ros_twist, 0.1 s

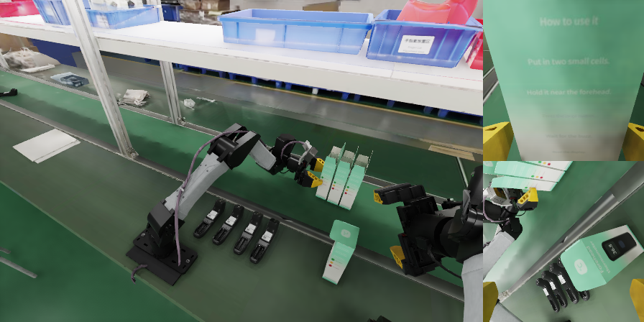R 167 -221 256, 59 40 -70, -46 -54 -71, 93. L 482 -51 72, -9 -100 -4, -100 9 -1, 74. Camera -233 -110 636, 69 39 -61, 49 -87 0

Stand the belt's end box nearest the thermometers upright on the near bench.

right_twist: {linear: {x: 0.000, y: 0.000, z: 0.000}, angular: {x: 0.00, y: 0.00, z: 0.00}}
right_gripper: {position: 0.094}
left_twist: {linear: {x: 0.000, y: 0.000, z: 0.000}, angular: {x: 0.01, y: -0.02, z: 0.02}}
left_gripper: {position: 0.069}
